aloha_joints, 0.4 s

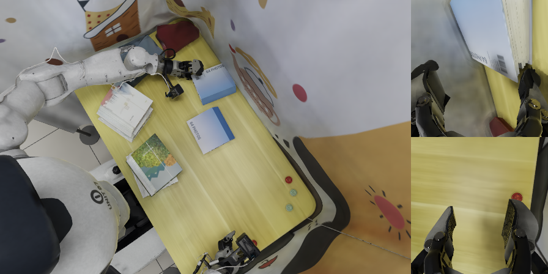R joints -119 -54 112 -137 -46 6 60, 336 -323 164, 66 13 -74, 13 -99 -6, 61. L joints 63 -53 -58 -63 147 -1 26, 554 286 57, 74 -49 -46, -38 25 -89, 92. Camera 348 -95 1086, 9 13 -99, 84 -54 0
[1.098, -0.926, -1.016, -1.098, 2.558, -0.022, 0.446, 0.76, -2.075, -0.946, 1.961, -2.384, -0.811, 0.110, 1.048, 0.51]

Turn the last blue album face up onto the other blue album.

[1.165, -0.905, -1.066, -1.145, 2.508, 0.105, 0.455, 0.48, -2.075, -0.946, 1.961, -2.384, -0.811, 0.110, 1.048, 0.50]
